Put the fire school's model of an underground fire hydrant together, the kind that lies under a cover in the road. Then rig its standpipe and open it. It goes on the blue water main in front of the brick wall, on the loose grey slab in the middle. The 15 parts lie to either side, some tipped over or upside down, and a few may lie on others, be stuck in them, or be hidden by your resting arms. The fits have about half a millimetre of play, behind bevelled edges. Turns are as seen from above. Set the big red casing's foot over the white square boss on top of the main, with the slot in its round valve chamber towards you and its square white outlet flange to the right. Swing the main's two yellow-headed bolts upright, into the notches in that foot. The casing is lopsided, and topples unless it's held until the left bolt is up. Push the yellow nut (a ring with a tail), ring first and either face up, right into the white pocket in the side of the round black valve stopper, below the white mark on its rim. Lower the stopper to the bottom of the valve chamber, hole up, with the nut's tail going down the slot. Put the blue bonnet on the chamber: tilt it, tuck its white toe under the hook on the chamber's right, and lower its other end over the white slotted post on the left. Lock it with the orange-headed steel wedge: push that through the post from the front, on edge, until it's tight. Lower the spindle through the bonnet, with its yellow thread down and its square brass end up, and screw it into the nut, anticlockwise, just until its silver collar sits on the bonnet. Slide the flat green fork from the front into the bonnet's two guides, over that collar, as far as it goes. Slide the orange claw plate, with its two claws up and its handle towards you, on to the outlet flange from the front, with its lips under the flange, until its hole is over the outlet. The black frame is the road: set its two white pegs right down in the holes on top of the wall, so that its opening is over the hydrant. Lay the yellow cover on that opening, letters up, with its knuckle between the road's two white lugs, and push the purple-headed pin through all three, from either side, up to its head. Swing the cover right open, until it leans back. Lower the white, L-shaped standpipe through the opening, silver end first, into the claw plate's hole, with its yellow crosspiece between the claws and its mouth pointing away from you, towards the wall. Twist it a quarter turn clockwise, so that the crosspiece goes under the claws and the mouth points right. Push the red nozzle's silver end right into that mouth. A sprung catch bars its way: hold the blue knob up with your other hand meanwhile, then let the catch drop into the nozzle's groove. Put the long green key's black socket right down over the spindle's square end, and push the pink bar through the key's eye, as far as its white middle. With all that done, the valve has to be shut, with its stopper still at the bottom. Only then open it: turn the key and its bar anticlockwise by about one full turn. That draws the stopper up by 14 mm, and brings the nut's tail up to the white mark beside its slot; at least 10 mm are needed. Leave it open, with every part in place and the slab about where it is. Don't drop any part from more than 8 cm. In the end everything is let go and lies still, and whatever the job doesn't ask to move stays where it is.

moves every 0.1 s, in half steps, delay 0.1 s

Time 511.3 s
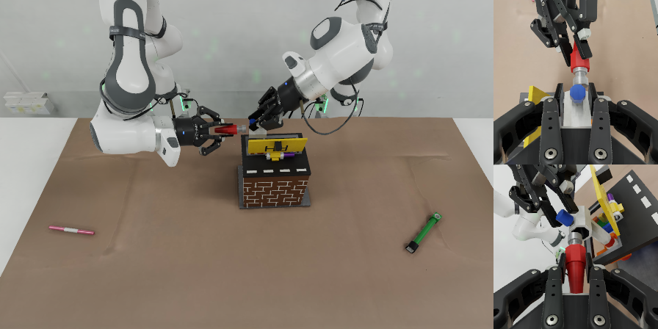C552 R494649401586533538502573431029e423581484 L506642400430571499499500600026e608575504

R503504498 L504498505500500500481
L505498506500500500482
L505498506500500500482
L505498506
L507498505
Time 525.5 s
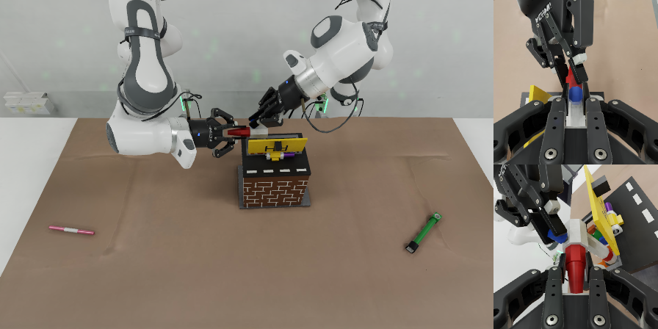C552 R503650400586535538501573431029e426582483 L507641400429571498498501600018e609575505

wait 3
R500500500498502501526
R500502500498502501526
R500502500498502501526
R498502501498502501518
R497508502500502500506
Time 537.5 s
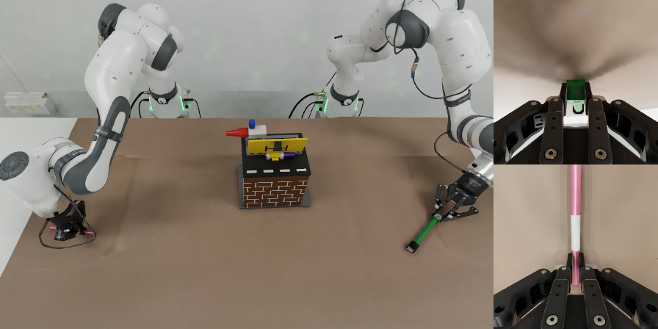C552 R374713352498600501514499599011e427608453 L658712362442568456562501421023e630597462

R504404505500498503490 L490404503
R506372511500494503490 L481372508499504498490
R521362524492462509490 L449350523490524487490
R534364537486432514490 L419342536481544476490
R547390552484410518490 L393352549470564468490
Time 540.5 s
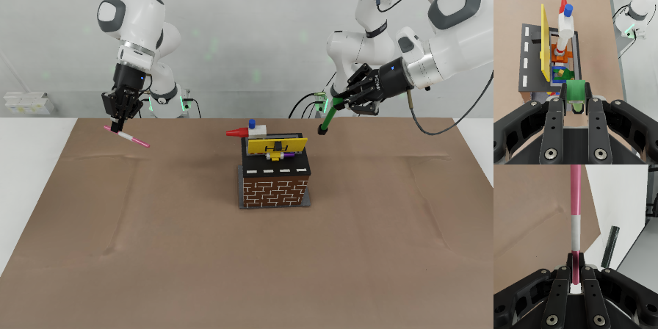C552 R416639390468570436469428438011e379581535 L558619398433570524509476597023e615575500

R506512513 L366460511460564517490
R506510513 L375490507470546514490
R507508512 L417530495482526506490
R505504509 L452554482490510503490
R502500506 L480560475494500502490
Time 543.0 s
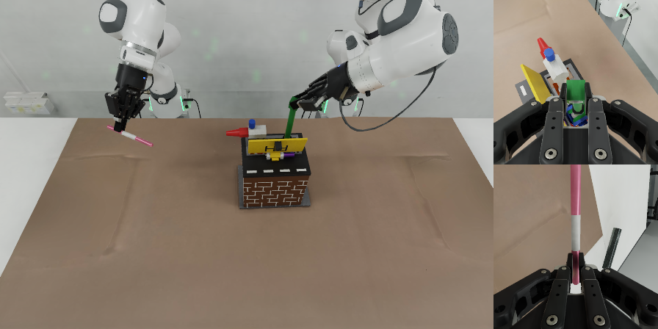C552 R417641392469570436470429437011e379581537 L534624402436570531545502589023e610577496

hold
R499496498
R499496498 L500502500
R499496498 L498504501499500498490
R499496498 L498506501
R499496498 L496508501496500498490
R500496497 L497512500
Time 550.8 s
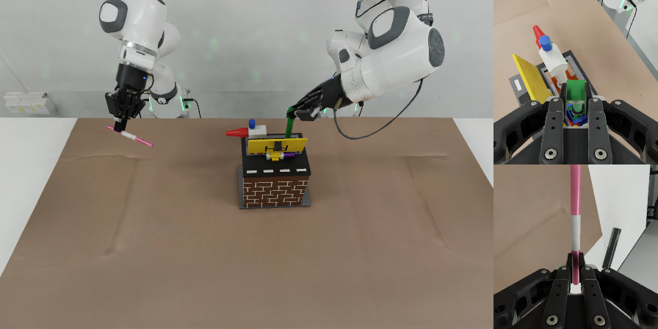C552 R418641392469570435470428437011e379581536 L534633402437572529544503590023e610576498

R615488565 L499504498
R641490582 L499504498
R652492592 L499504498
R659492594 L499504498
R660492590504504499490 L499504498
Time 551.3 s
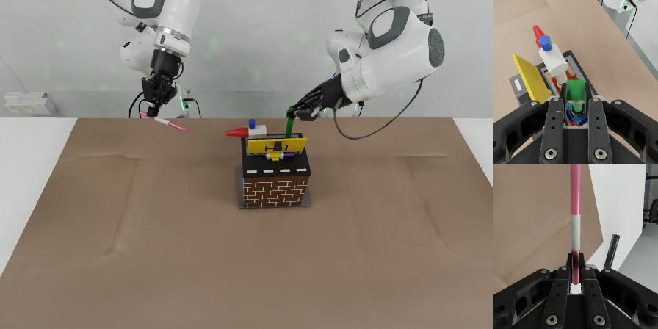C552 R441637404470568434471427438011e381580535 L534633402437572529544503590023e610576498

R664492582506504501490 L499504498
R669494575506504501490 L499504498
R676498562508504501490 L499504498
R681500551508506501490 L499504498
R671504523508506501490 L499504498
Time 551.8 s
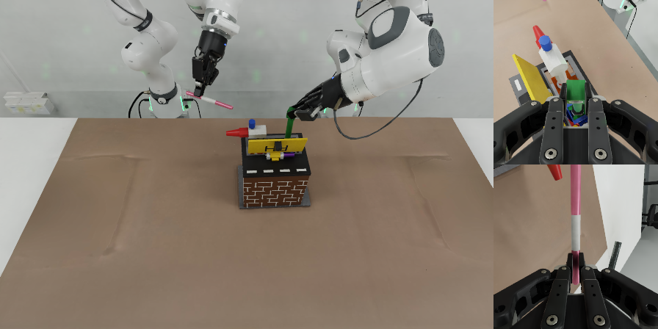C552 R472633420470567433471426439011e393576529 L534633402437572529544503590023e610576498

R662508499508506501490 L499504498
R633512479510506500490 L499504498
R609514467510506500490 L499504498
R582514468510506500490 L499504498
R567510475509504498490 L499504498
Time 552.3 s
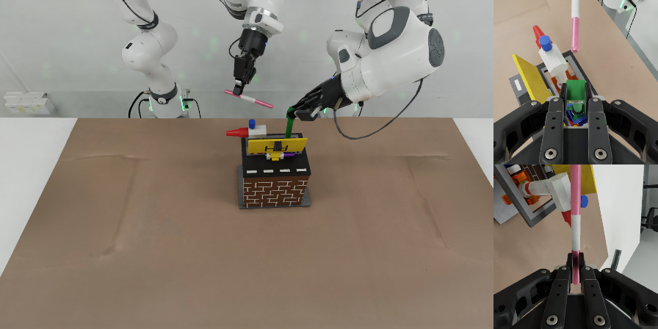C552 R498633419469567433471426439011e413572518 L534633402437572529544503590023e610576498

R543508489509504498490 L499504498
R523508500509504498490 L499504498
R509508508509504498490 L499504498
R503508510509502498490 L499504498
R502508512509502498490 L499504498
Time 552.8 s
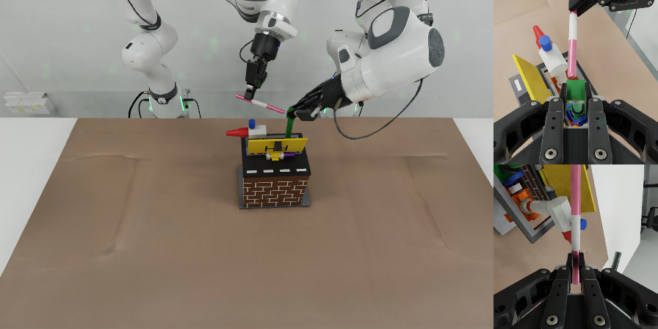C552 R505633415468568434470426439011e421573514 L534633402437572529544503590023e610576498

R502506509 L499504498
R500504503 L499504498
L499504498
R499502496 L499504498
L499504498
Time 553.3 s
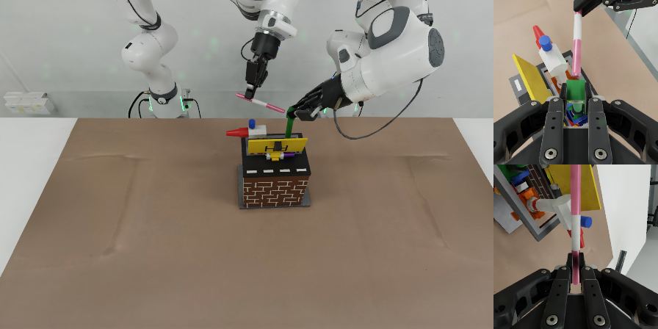C552 R505634417468570436469429437011e421573514 L534633402437572529544503590023e610576498

L499504498
L499504498
L499504498
L499504498
L499504498
L499504498
R501498502 L499504498
R503496500 L499504498
R504496499 L499504498
R506498498 L499504498
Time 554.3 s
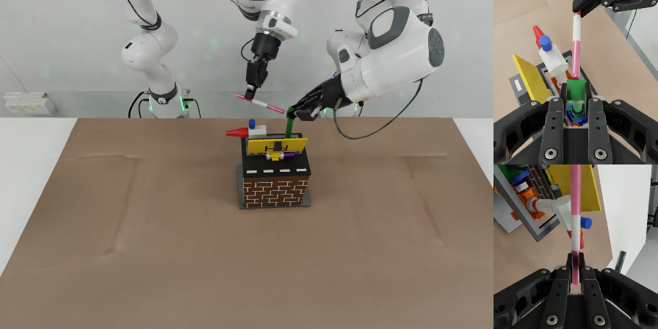C552 R505634416468570436469429437011e421573514 L534633402437572529544503590023e610576498

R508500497 L499504498
R508502497 L499504498
R509502495 L499504498
R509502495 L499504498
R509500495 L499504498
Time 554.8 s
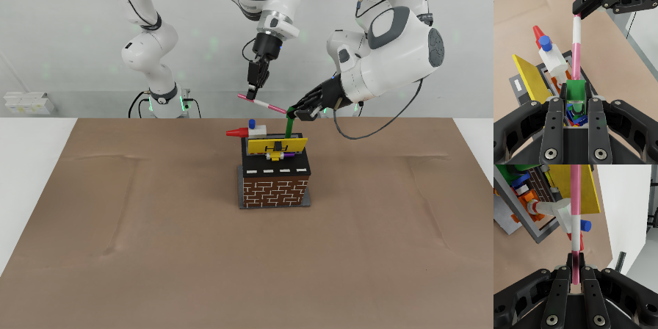C552 R507634416468570436469429437011e422573513 L534633402437572529544503590023e610576498

R509500495 L499504498
R511500494 L499504498
R511500494 L499504498
R515500493 L499504498
R517502492 L499504498
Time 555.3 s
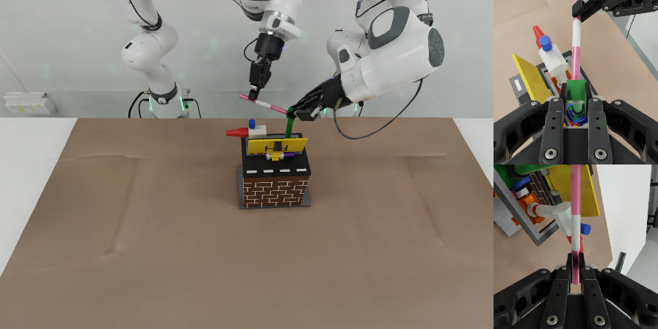C552 R508633415468570436469429437011e424574512 L534633402437572529544503590023e610576498

R518502491 L499504498
R515504490 L499504498
R512506493 L499504498
R506504495 L499504498
R503504498 L499504498
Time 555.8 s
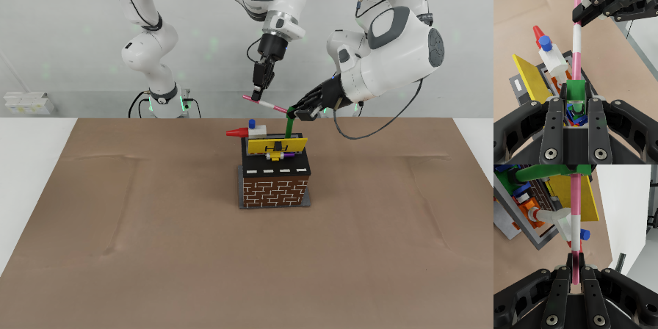C552 R510633414468570436469429437011e426574511 L534633402437572529544503590023e610576498

R502504499 L499504498
R500504500 L499504498
R500504500 L499504498
R500504500 L499504498
R500504500 L499504498
R500504500 L499504498
L499504498
L499504498
L499504498
R505502496 L499504498
R509502493500498503490 L499504498
R511502491 L499504498
R515500490501500504490 L499504498
R518498491 L499504498
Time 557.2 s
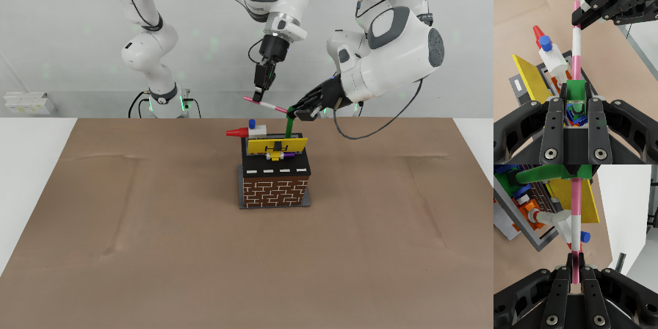C552 R511634413468570437469429437011e427574510 L534633402437572529544503590023e610576498

R518498491502500506490 L499504498
R521498491501502504490 L499504498
R523498494500502500490 L499504498
R522498495 L499504498
R522500495 L499504498
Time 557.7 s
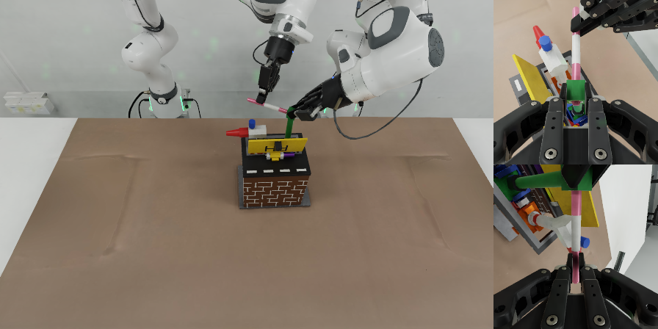C552 R513634412465570438470429437011e431575508 L534633402437572529544503590023e610576498

R519502495496502495490 L499504498
R518502496496500495490 L499504498
R519502495496498495490 L499504498
R521502491496496495490 L499504498
R521502491496496495490 L499504498
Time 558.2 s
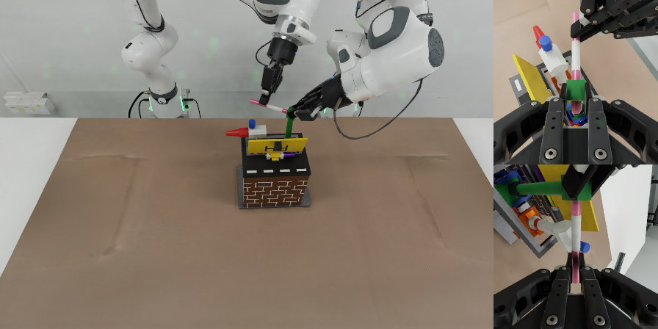C552 R515634411465570438470429437011e433576507 L534633402437572529544503590023e610576498

R524500489498496497490 L499504498
R527498486499494498490 L499504498
R527498486 L499504498
R530498486500496500490 L499504498
R531496488500498503490 L499504498
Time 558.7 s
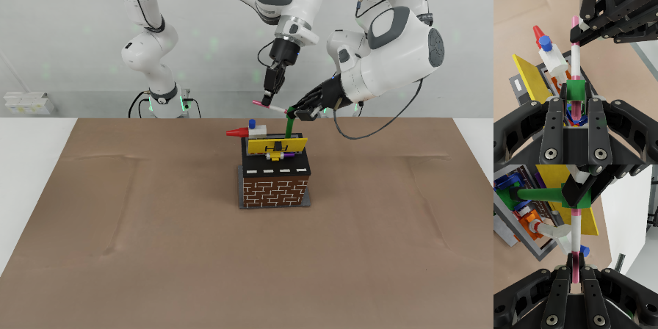C552 R517634410466570438470429436011e434577506 L534633402437572529544503590023e610576498

R528496490 L499504498
R530498489499500498490 L499504498
R531500491498502497490 L499504498
R525500493 L499504498
R527500492 L499504498
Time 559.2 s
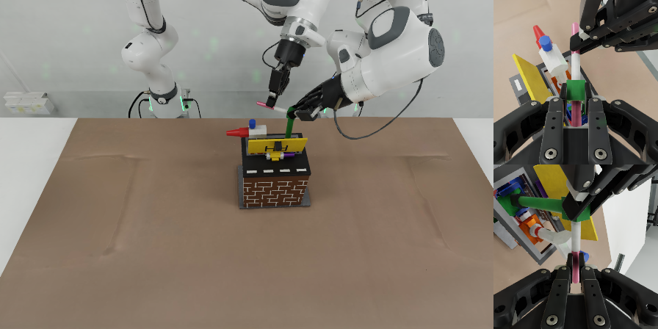C552 R520634408465570438470429436011e438578504 L534633402437572529544503590023e610576498

R525502490495500494490 L499504498
R522502493495500494490 L499504498
R523500490495496494490 L499504498
R526500487496494495490 L499504498
R526500487496494495490 L499504498
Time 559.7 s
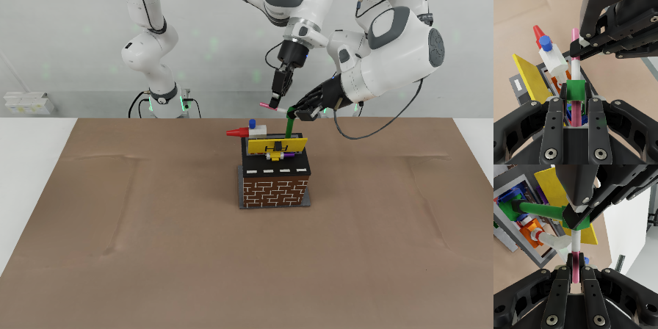C552 R522634407465571438469429436011e439579503 L534633402437572529544503590023e610576498

R532500485496496495490 L499504498
R536500484498496497490 L499504498
R536500484 L499504498
R533500487 L497504500
R530500486 L494504502
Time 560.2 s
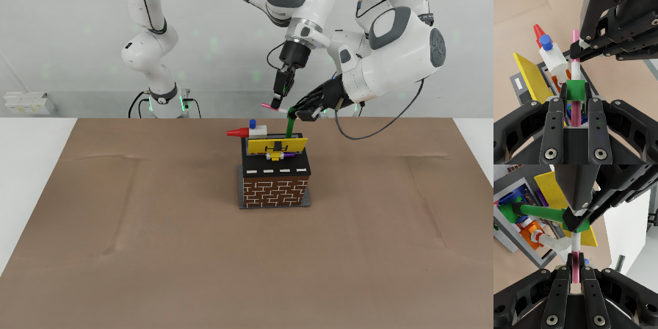C552 R523634407465571439469429436011e441580502 L534633401436572528544503590023e610576498

R500500500500500500490 L494504502
L492504503
L492504503
L494504502
L494504502
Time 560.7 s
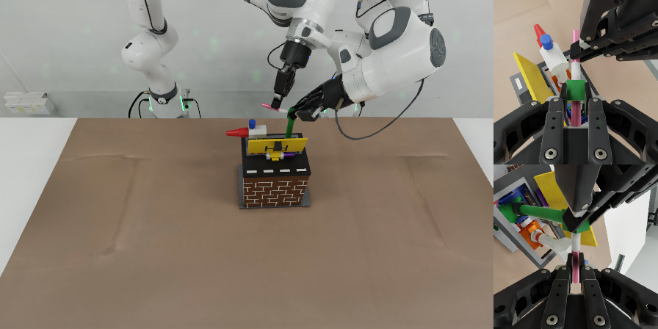C552 R523634407464571439470429436011e441580502 L534633401437572528544503590023e610576498

L494504502
R503498500 L496504501
R504494499 L496504501
R509492498501498502490 L496504501
R513488497 L496504501
R516490498500502500490 L496504501
R520492497499504498490 L496504501
R521494494498502494490 L496504501
R521496494497500492490 L496504501
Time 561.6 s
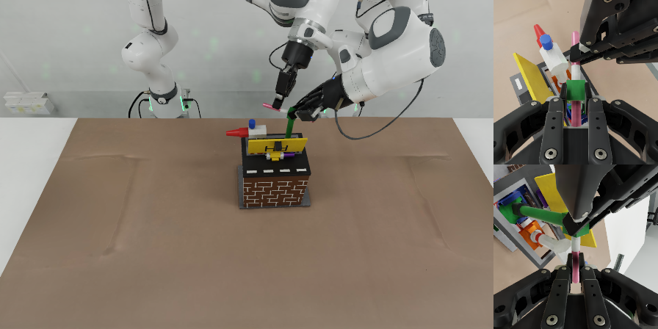C552 R524634406463570439471429436011e443581501 L534633402437572528544503590023e610576498

R516496495498498494490 L496504501
R517496492498496497490 L496504501
R517496492499498498490 L496504501
R518496491 L496504501
R517498492 L496504501
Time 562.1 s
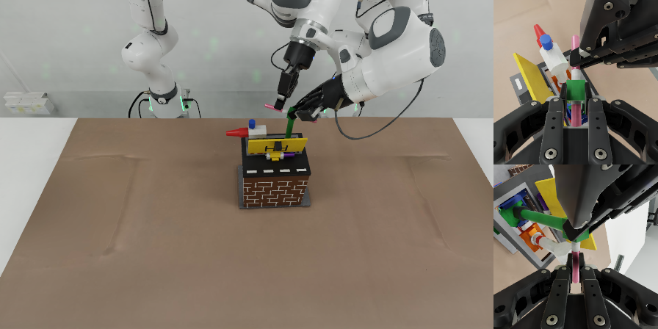C552 R525634405463571439470429436011e444581500 L534633402437572528544503590023e610576498

R512500493498500497490 L496504501
R511500494 L496504501
R509500495 L496504501
R509500495 L496504501
R509500495 L496504501
R509500495 L496504501
R509500495 L496504501
R509500495 L496504501
R509500495 L496504501
R506500498 L497504502
R502500499500500500490 L497504502
R502500499500500500524 L497504502
R502500499500500500524 L497504502
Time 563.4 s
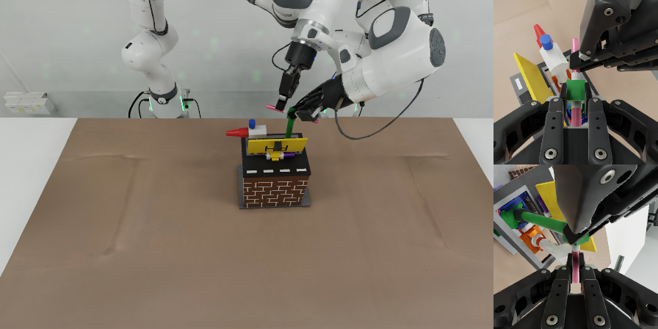C552 R526634405464571439470429436011e445582500 L534633402437572528544503590023e610576498

R502500499500500500524 L497504502
R500496500499500498514 L497504502
R500488500 L497504502
R498484501 L497504502
R498486501 L497504502
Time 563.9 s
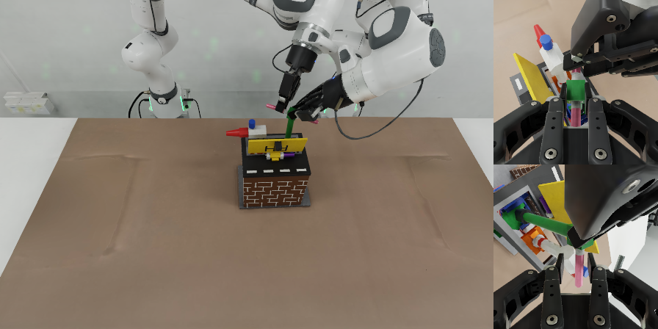C552 R527635405463571440471430435035e445582499 L534633402437572528544503590023e610576498

R497490502 L497504502
R495494504 L497504502
R495496504 L497504502
R495498504 L497504502
R495500504 L497504502
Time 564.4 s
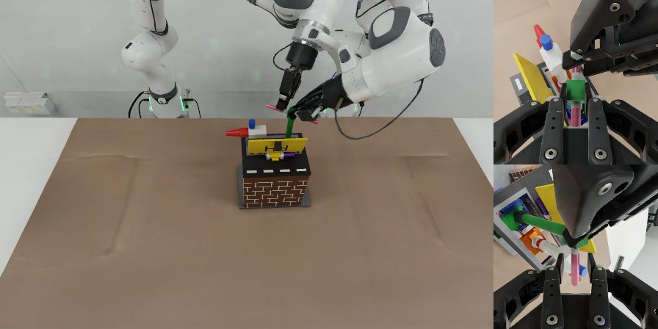C552 R527633405464571439470429436035e445582500 L534633402437572528544503590023e610576498

R503484520 L497504502
R511466537 L497504502
R510438564 L497504502
R506414582 L497504502
R447428568504510489500 L497504502
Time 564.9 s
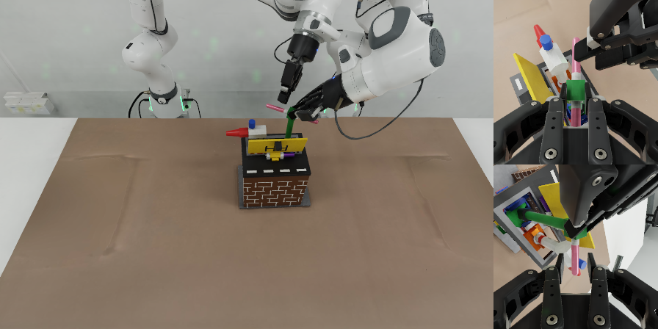C552 R528628410464570438470429436035e443581502 L534633402437572528544503590023e610576498

R390454544507518479500 L497504502
R336488512508528468500 L497504502
R304516494509536463500 L497504502
R295536486509542457506 L497504502
R299546488510546454506 L497504502
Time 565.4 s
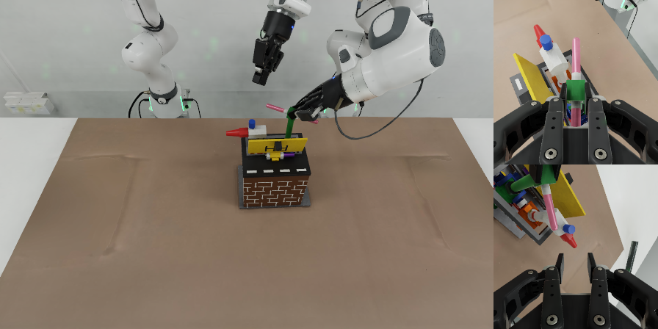C552 R508620414467578447451438439035e427575510 L534633402437572528544503590023e610576498

R306550490513552452505 L497504502
R315552491513556452500 L497504502
R320550489516560452500 L500500500
R325548485517562454500 L502498499
R328548483518564458500 L502498499500500500537
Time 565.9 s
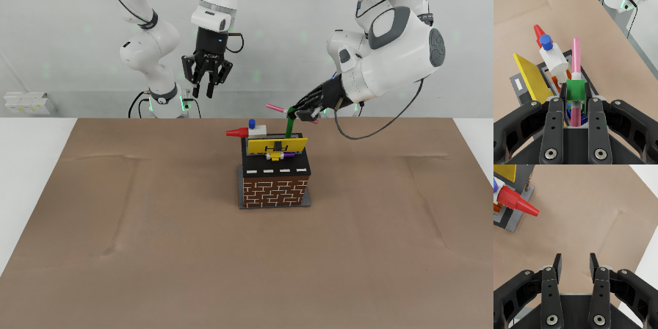C552 R470627409477591466417463458040e405573520 L534633402437572528544503590023e610576498

R331546480519564459500 L502498499500500500537
R335544478520564464500 L502498499500500500537
R336542477521564468500 L500494500500500500527
R336540474520560474500 L500488500500500500515
R338540475521556478500 L500488500
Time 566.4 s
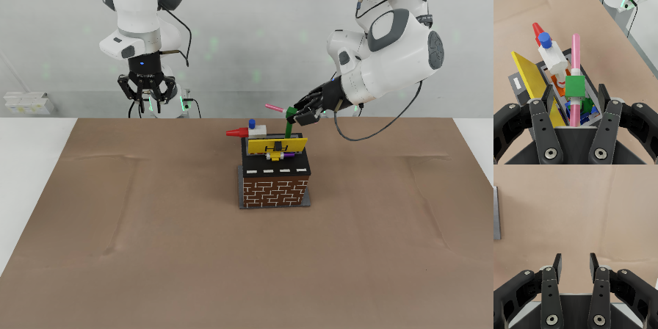C552 R435636404491599486401490493040e396574524 L534634402437572529544503590058e610576498

R351536475520548484500 L500488500497500492500
R363534476520540489500 L500488500494500487500
R389524473516526495500 L500490500489500473500
R408516471513516500500 L499492498485498461500
R429510472510506503500 L496492498482496455500
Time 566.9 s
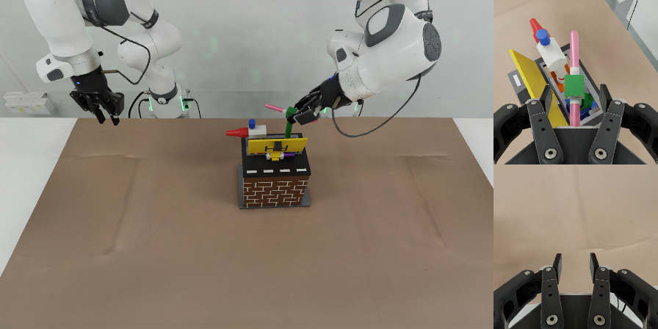C552 R406643401501600497402501521040e395574523 L535634402443577526546504589060e609576498

R442506475508502504500 L496490498483494452500
R462500481505500503500 L498490497483494452500
R479496486 L501492494483492452500
R491494489 L501494494481492454500
R496492488 L502496493481492454500
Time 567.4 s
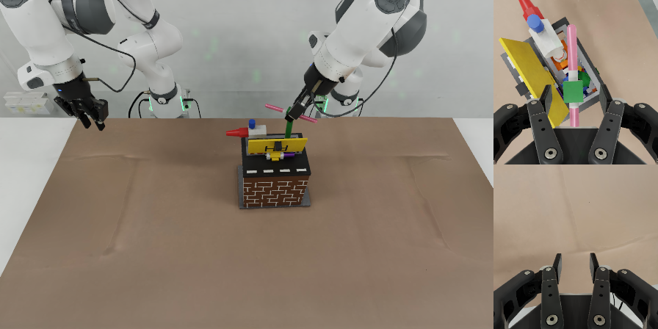C552 R398645399500600499403501523040e396574520 L534634402469594515547502588060e607576500

R497492490 L501496492482492455500
R497492490 L501496492483492460500
R495494491 L501498492488492466500
R497498492 L503500490492492471500
R499500496 L504502489497492480500
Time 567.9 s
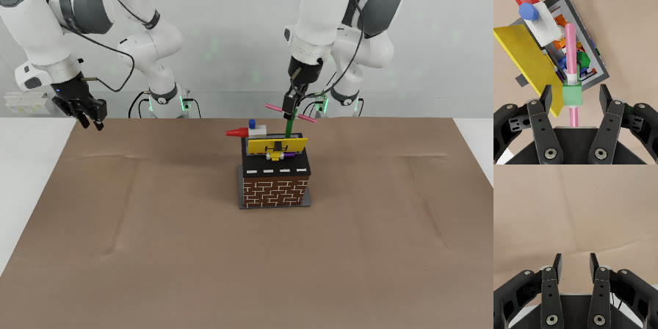C552 R397644398500600499403500523040e397574518 L534633403492600502547502588060e605576502

L503504488500492487500
L503504488503492490500
R500498503 L503504488504492492500
R501496504 L501502489504492492500
R501498504 L501502489503492495500
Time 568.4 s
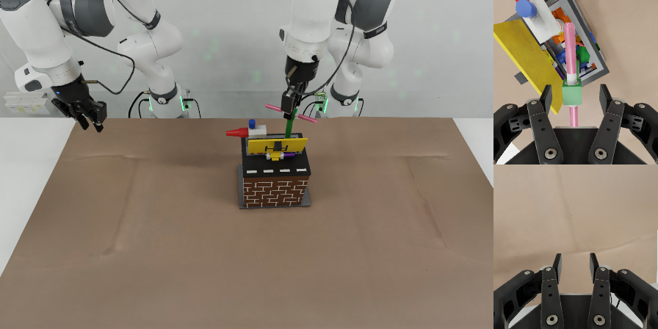C552 R397644397499600501403499523040e399573517 L535633403497600500547501588060e604576501

R501498504 L500502490503494495500
R501498504 L499502493
R501498504 L499502496
R501498504
R501498504
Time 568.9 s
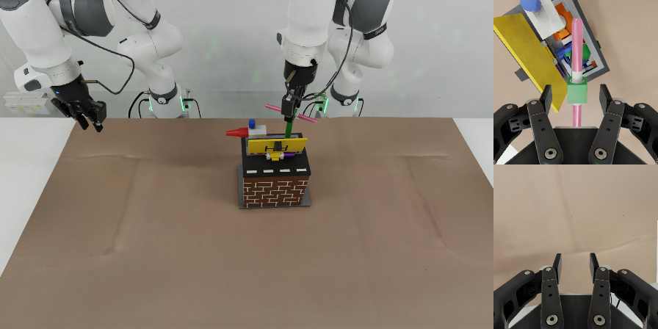C552 R397644397499600500403499523040e399573517 L534634401500600502545498590060e602577498

R501498504 L501498504
R501500504 L504498505
R502502503 L504498505
R502502503 L504498505
R502504503 L504498505
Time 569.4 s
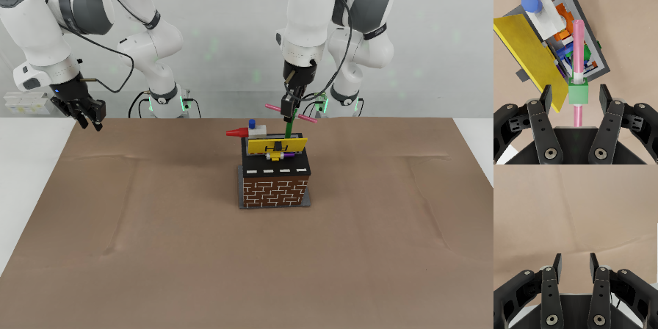C552 R397644398499600500403499523040e398573517 L534634401500600502545498590060e602577498

R502504503 L504498505
R501504502 L502498503
R501504502 L502498503
L502498503
L502498503
L502500503
L502500503
L502502503
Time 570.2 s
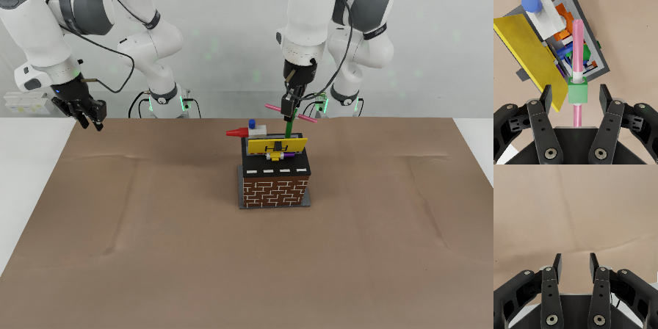C552 R397644398499600501403499523040e398574517 L534633401500600502545499590060e602577498

L502504503
L502504503
L502504503
L501504502
hold
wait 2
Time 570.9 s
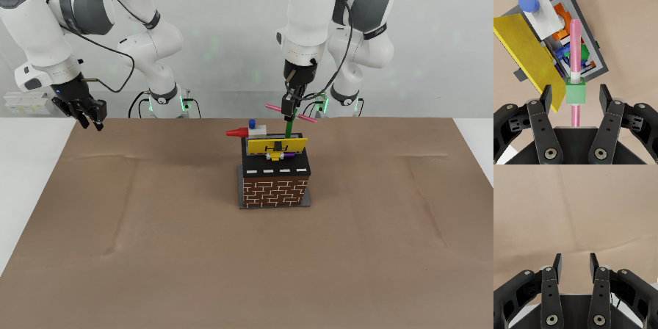C552 R398644398499600500403499522040e398574517 L535634402500600502545498589060e602577498

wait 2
L497496500498502501500
L496494501496504501500
L496502501
L498510501
L500510500
L500508500
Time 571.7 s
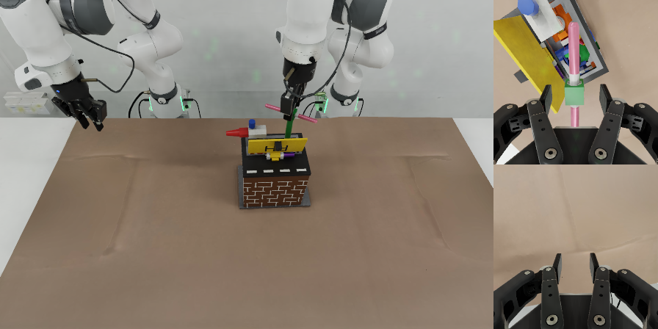C552 R398644398499600500403499522040e398574517 L534634402500600501545499589060e603576499

L500504497
hold
hold
hold
L500500497500502500460
L499500498500502500460
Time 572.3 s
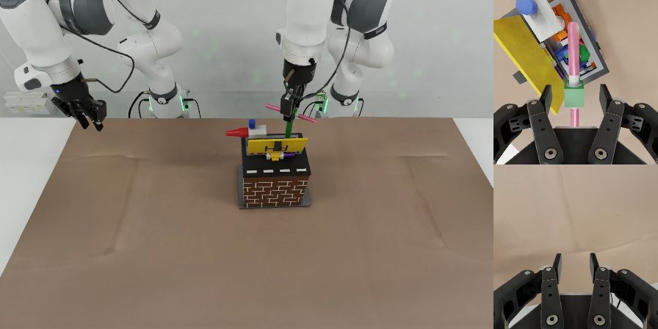C552 R397644398500600500403500522040e398574517 L534635402500600500545500589059e603576500

L500500500500502500460
L500500500500502500460
L500500500500502500473
L500500500500500500477
L500500500500500500477
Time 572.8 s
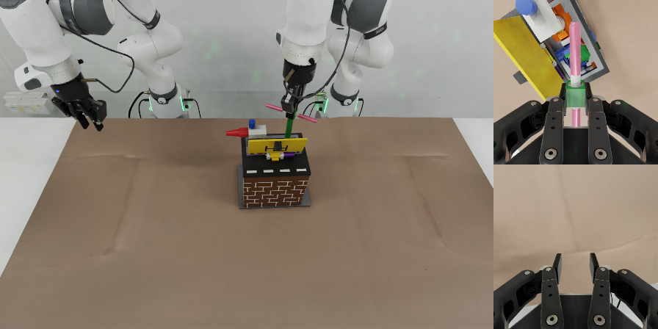C552 R397644398500600500403500522040e398574517 L534634402500600500546500589023e603576500

L500500500500500500477
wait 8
L500500500500480500490
L502500499500462500490
L502500499502426499490
L502500499503398500490
L502500499503376500490
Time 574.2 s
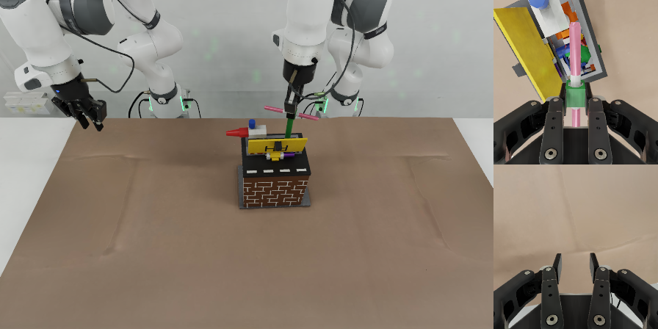C552 R397644398500600500403500522040e398574517 L534634402500600500526500596023e603576500

L503500498503364500490
L502500499504360499490
L502500499504358499490
L502500499504356499490
L500500497504354499490
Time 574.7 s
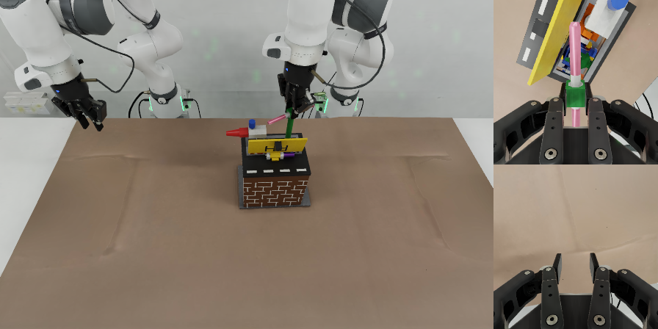C552 R397644398500600500403500522040e398574517 L534634402499600500445500583023e603576500

L499500498504354499490
L499500498504356499490
L499500498504356499490
L499500498504356499490
L499500498504356499490
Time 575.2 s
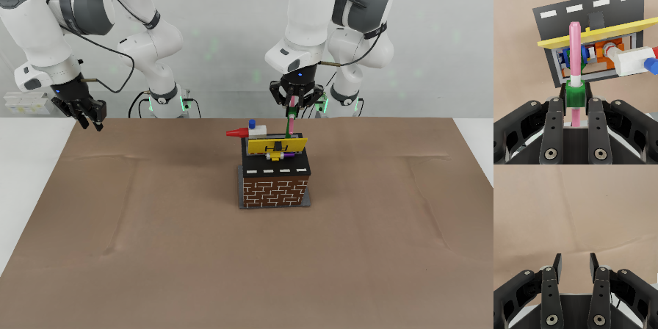C552 R397644398499600500403499522040e398574517 L534634402499600500400499506023e603576500

L499500498504356499490
L500500500504360499490
L500500500504364499490
L500500500504386499490
L500500500504406499490
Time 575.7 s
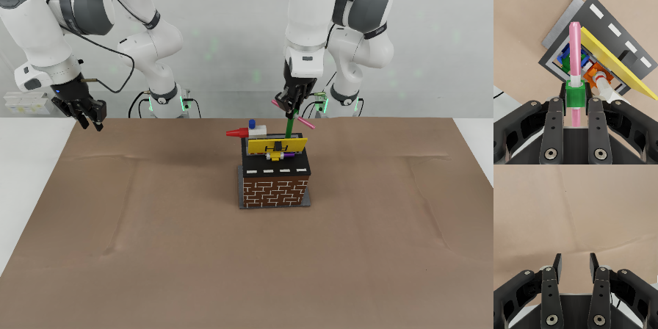C552 R397644398499600500403499523040e398574517 L534634402500600499432499427023e603576500

L498500501504440499490
L498500501503464500490
L498500501503480500490
L498500501503486500490
L498500501503490500490
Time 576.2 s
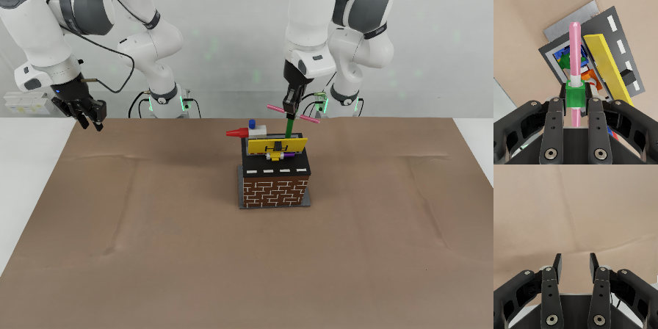C552 R397644398499600500403499523040e398574517 L534634402500600499456499410023e603576500

L498500501503490500490
L498500501503492500490
hold
hold
hold
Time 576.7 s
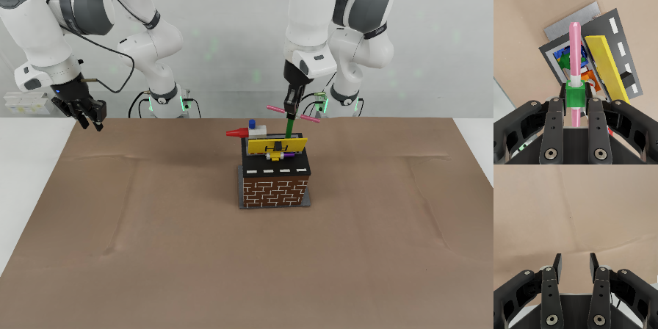C552 R397644398499600500403499523040e398574517 L535634402500600499460499408023e603576500

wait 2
L498500501503506500490
L498500501500512500490
L498500501500512500537
L498500501500512500537
L498500501500510500537
